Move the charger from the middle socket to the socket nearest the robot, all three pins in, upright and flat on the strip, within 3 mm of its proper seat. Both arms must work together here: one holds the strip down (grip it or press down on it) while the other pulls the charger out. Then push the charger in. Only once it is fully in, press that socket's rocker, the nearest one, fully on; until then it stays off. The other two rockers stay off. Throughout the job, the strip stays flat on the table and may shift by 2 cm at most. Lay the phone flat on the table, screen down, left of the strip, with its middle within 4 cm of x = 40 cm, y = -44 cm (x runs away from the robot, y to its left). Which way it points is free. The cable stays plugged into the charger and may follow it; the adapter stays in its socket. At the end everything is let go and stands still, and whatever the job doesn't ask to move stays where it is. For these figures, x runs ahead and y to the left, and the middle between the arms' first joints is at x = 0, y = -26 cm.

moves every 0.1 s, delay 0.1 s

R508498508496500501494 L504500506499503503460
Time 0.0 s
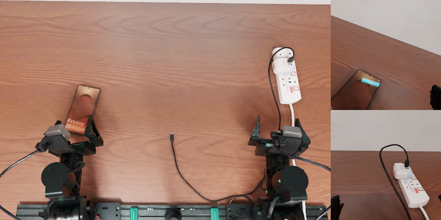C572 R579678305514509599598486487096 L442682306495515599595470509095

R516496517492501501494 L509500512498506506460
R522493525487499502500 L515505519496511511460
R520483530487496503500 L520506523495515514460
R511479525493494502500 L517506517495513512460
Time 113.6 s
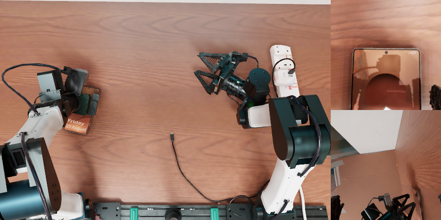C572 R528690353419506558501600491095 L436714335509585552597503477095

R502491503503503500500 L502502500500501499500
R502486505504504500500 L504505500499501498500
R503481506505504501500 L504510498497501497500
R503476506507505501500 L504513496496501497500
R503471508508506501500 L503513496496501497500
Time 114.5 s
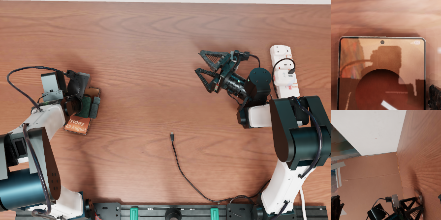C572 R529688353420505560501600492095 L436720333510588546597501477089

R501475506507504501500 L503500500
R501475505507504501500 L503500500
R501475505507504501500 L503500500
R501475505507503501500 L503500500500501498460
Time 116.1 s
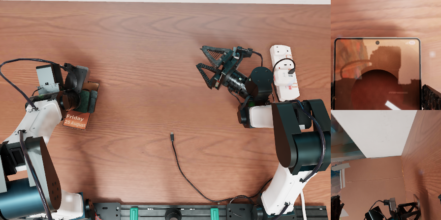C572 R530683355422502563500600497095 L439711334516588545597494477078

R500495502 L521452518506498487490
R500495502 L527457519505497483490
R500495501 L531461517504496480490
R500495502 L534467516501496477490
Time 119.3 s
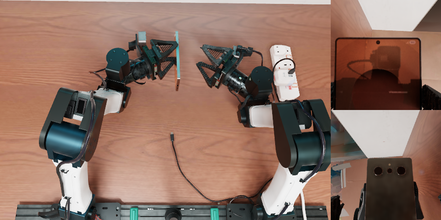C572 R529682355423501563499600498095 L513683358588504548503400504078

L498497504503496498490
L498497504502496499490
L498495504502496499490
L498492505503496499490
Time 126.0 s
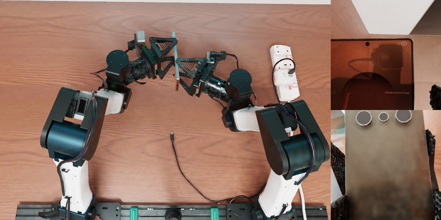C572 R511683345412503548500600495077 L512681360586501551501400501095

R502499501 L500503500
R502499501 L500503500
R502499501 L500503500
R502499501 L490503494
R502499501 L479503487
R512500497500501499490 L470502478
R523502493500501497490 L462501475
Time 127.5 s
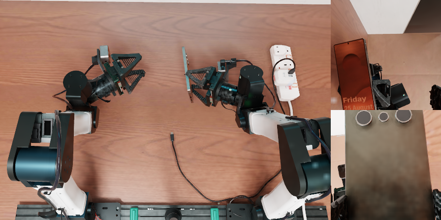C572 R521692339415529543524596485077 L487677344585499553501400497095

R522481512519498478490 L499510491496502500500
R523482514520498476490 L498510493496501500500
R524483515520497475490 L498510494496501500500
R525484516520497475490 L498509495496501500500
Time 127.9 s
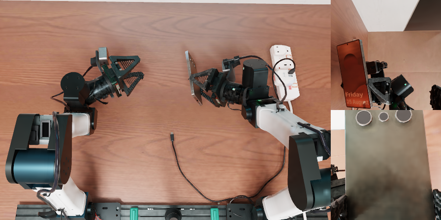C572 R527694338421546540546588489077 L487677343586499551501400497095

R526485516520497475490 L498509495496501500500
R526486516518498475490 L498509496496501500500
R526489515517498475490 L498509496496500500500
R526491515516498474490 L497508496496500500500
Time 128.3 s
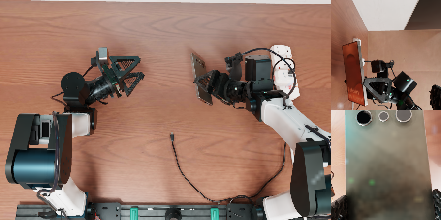C572 R533697338432561541566575498077 L487677343586499551501400497095

R526494513515499474490 L497508496496500500500
R526496512514499474490 L498509496496500500500
R527497512513499474490 L497510496496500500500
R525499510512499474490 L497510496496500500500
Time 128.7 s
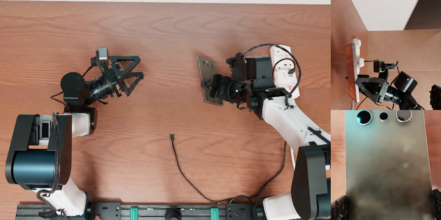C572 R540701338449574543583555504077 L487677342586499551501400497095

R524499509512498473490 L498510496496500500500
R524501507511499473490 L498510496496500500500
R525504505509499473490 L497510496496500500500
R527508502508500474490 L497510496496500500500
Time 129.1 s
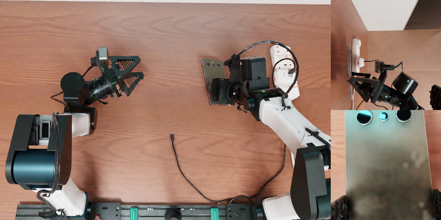C572 R546704339467582547594532511077 L487677342586499551501400497095

R526511501507501476490 L498510496496500500500
R524513501506501478490 L498510496496500500500
R520514503505502483490 L498510496496500500500
R516516503504502487490 L497510496496500500500
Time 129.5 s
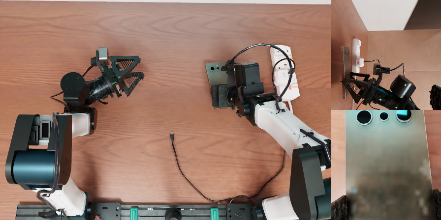C572 R551709338483584551598511515077 L487677342586499551501400497095

R513517501502502491490 L497510496496500500500
R510518499500502494490 L498509497496500500500
R508516500499502495490 L498508498496500500500
R507514501500502497490 L498508498497500500500
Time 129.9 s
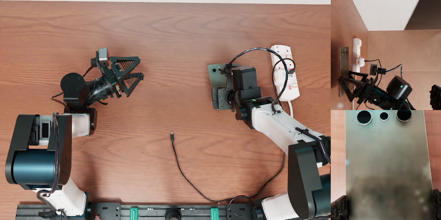C572 R553713338489584553599503515077 L487677342586499551501400497095

R506513500500502497490 L498508498497500500500
R506513500500502497490 L498508498496500500500
R506513500499503497490 L498508498496500500500
R506512500499503498490 L498508498497500500500
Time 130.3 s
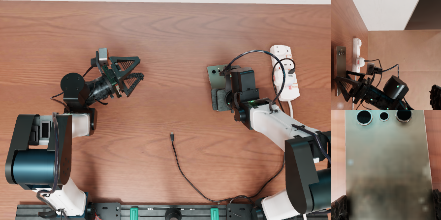C572 R553716339490584553599502515077 L487677342586499551501400498095

R505509500500502498490 L498508498497500500500
R505506500 L498508498496500500500
R505505500 L498508498496500500500
R505505500500502498490 L498508498497500500500
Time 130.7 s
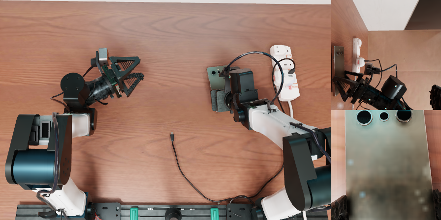C572 R553717338490584553599502515077 L487677342586499551501400498095

R505505500500502498490 L498508498497500500500
R505505500500502498490 L498508498497500500500
R505505500500502498490 L498508498496500500500
R505505500500503498490 L498508498497500500500
R505504500 L498508498497500500500
R504502500 L498508498497500500500
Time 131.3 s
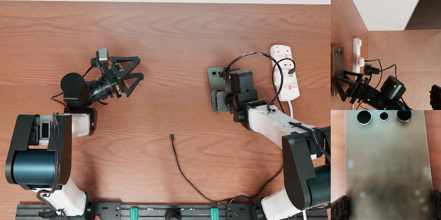C572 R554718338491584553599501515077 L487677342586499551501400498095

R503501501 L498508498497500500500
R502501501 L498508498497500500500
R502501501 L498508498496500500500
R502501501 L498508498496500500500
R502501501 L498507498497500500500
R502501501 L498507498
L498507498497500500500
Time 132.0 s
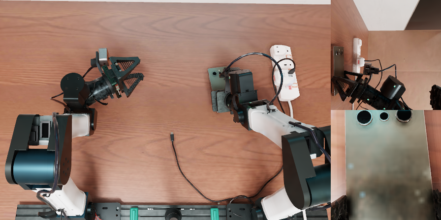C572 R554718338492584553599500514077 L487677342586500551501400498095

L498507498
L499507498
L499506498
L498506498
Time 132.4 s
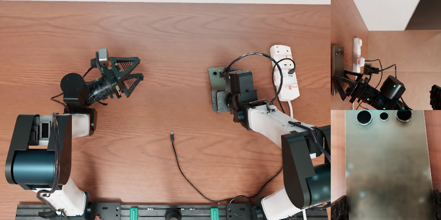C572 R554718339493584553599500514077 L487678342586500551501400498095

L498506498
L499506498
L499506498
L499506498
L499506498
L499506498
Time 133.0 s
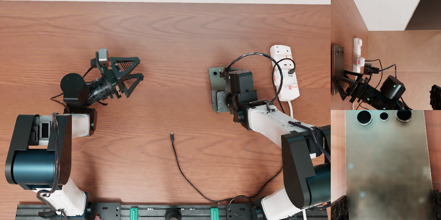C572 R554718339493584553599500513077 L487678342586500551501400498095

L499505499
L499504500
L499503500
L499503500
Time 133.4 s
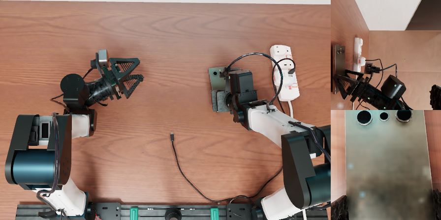C572 R554718339493584553599500513077 L487678342586500551501400499095

L499503500
L500503500
L500503500
L500503500
L500503500
L500503500
L500503500
L500503500
R500500500500499500519 L500503500
R500500500500499500519 L500502500
R499500500500499500517 L500502500
R499501498
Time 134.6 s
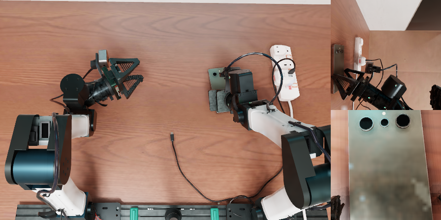C572 R554718339493584554599500513095 L487679341586501551501400500095

R499501498
R500501498
R500501498
R500501498
R498488505503500501500
R497476511506501501500
R497464511508501501500
R497453511509502502500
R496450505507501502500
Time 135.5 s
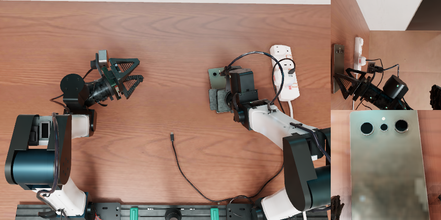C572 R555715340493583556599500513095 L487679341586501551501400500095

R494455498505501501500
R491461490502501501500
R490463486501501501500
R489461484502501501500
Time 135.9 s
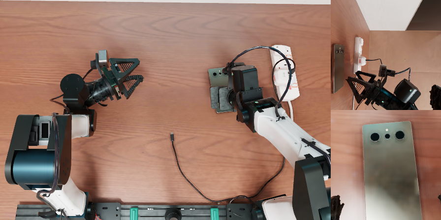C572 R553705336493583556599500512095 L487679341586501551501400500095

R489459484502501501500
R488458483502501500500
R488459484502501500500
R492468492503502501500
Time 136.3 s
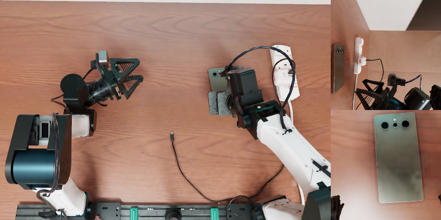C572 R550697328494585552599499513095 L487679341586501551501400500095

R496476500504502501500
R499484502503502501500
R498487501
R498487502
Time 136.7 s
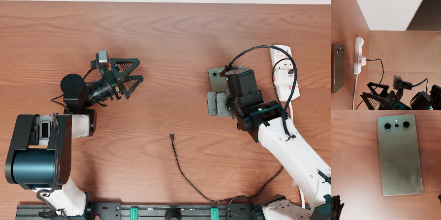C572 R549693327494585553599499512095 L487679341586501551501400500095

R498487502
R498487502
R498487502
R498487502
R498488502
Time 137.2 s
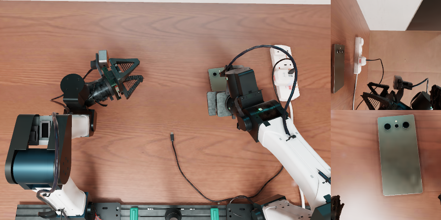C572 R549693327494585553599499511095 L487679341586501551501400500095

R498491501
R499496500
hold
hold
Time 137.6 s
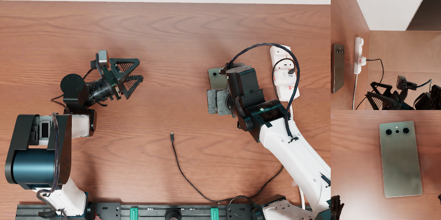C572 R549690327494583555599500511095 L487679341586501551501400500095

hold
hold
hold
hold
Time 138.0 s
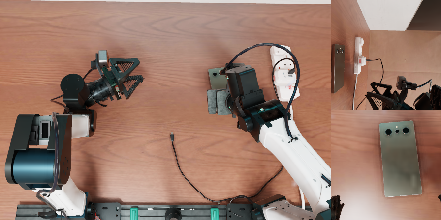C572 R549690327494583555599500511095 L487679341586501551501400500095

hold
hold
hold
hold
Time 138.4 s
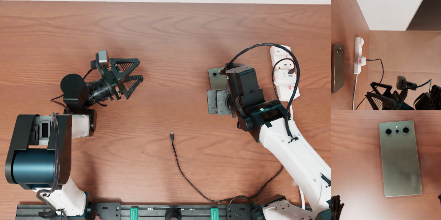C572 R549690327494583555599500511095 L487679341586501551501400500095

hold
hold
hold
hold
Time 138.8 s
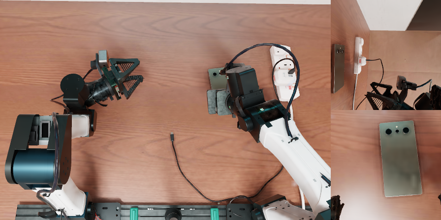C572 R549690327494583555599500511095 L487679341586501551501400500095

hold
hold
hold
hold
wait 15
done
